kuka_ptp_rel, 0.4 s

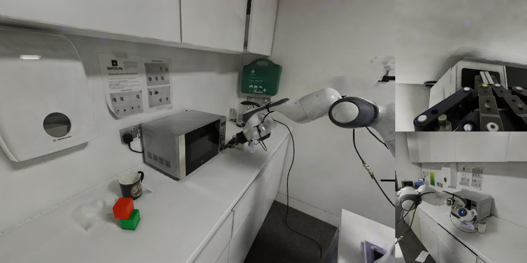R joints -29 42 15 -88 68 155 -99, 810 -194 48, 73 29 -62, -38 93 0, 0. Camera 301 697 549, 60 -72 -36, -77 -64 0

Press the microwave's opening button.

PTP_REL {A1 0.10, A2 -0.04, A3 -0.10, A4 -0.07, A5 0.06, A6 -0.01, A7 -0.02}
